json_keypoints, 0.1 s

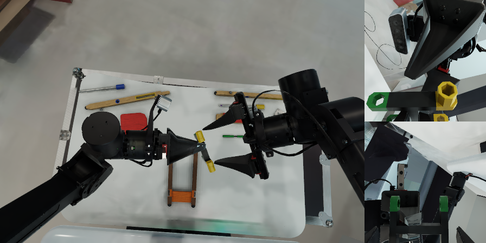R 292 -57 273, -19 85 -49, -85 -39 -35, 69. L 288 -25 270, 7 -99 -11, -32 -12 94, 8. Camera 226 3 759, 22 1 -98, 7 -100 0
{"right": {"points": [315.5, -158.5, 332.5, 330.4, -39.1, 288.9, 254.6, -74.3, 257.9]}, "left": {"points": [279.5, 93.6, 282.8, 283.8, -27.1, 283.0, 292.5, -23.7, 257.1]}}

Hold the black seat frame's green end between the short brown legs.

{"right": {"points": [317.9, -167.1, 335.3, 332.7, -47.3, 292.0, 255.9, -83.1, 261.0]}, "left": {"points": [279.5, 93.6, 282.8, 285.0, -26.6, 279.5, 291.3, -24.2, 260.6]}}
